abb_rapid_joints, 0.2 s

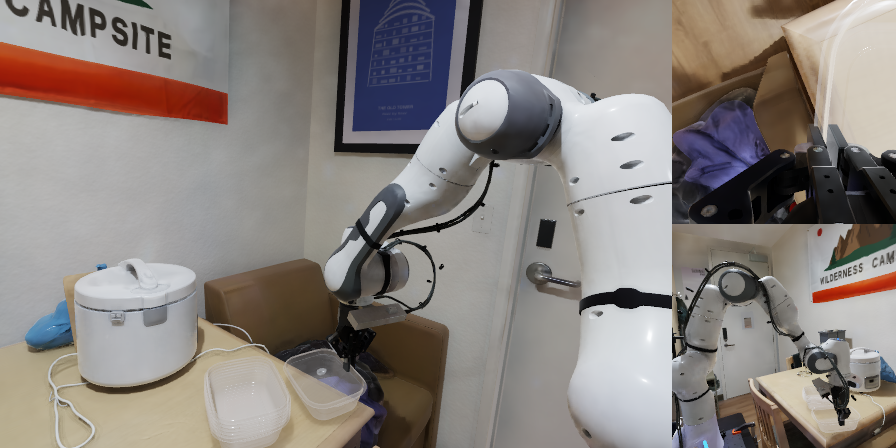R joints -23 21 1 -127 -1 149 1, 513 -206 68, 1 0 -100, 40 92 0, 10. Camera 86 462 548, 59 -79 -17, -79 -60 7
MoveAbsJ [-22.6,21.1,0.7,-127.3,-0.7,149.2,1.0], vmax, fine, tool0;
g_MoveTo 9.7;

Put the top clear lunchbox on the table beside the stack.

MoveAbsJ [-22.4,22.5,0.6,-126.5,-0.9,149.8,1.3], vmax, fine, tool0;
g_MoveTo 0.0;
